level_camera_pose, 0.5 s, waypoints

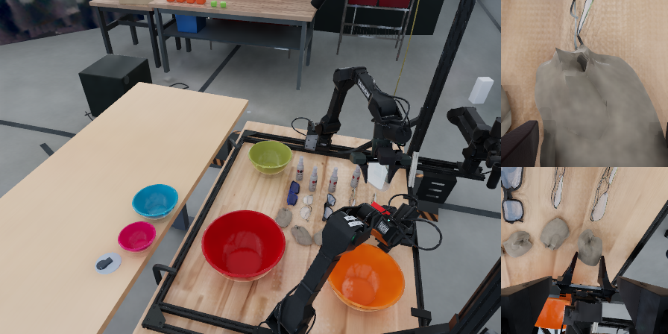R 427 797 896, -1 92 -40, 100 0 -2, 72. L 436 933 795, 17 67 72, 97 1 -24, 57. Camera 981, 0 64 77, 100 0 0
R607699474499592460600500498072 L609733449517567572597501476057

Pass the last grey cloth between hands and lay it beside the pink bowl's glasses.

R607694475499591459600500498074 L609738448520569569596500472050
